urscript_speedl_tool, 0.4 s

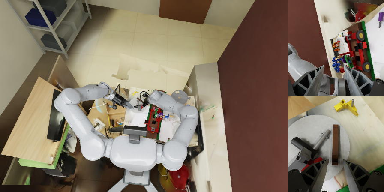R 32 1319 656, -33 90 29, 63 -2 78, 25. L -63 1117 511, 84 41 -35, -33 90 27, 35. Camera 1355, 2 88 48, 100 -2 0

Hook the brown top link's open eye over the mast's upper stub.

speedl(in_tool([-0.001, 0.000, 0.010, 0.00, 0.00, 0.00]), a=5) # right
rq_move(177) # right
speedl(in_tool([0.000, 0.000, 0.000, 0.00, 0.00, 0.00]), a=5) # left
rq_move(144) # left
